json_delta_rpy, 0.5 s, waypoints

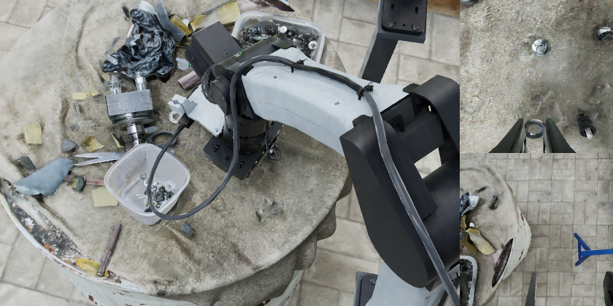R 278 -355 322, 49 0 -87, -1 -100 -1, 98. L 224 83 48, 6 -5 -100, -42 -91 2, 16. Camera 177 428 792, 8 -43 -90, -98 -18 0

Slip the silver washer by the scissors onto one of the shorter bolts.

{"right": {"position": {"x": 0.0, "y": 0.1, "z": 0.1}}, "left": {"position": {"x": 36.4, "y": -76.3, "z": 27.3}, "rotation": {"roll": -7.2, "pitch": -2.0, "yaw": 12.2}, "grip": 0.13}}
